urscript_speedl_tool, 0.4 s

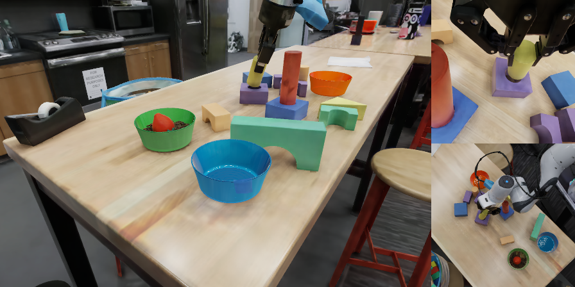R 114 161 718, -17 93 33, 15 -31 94, 32. Camera 262, -1 48 88, 100 1 0

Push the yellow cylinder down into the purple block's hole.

speedl(in_tool([-0.009, -0.013, 0.012, 0.25, -0.17, -0.01]), a=5)
rq_move(255)
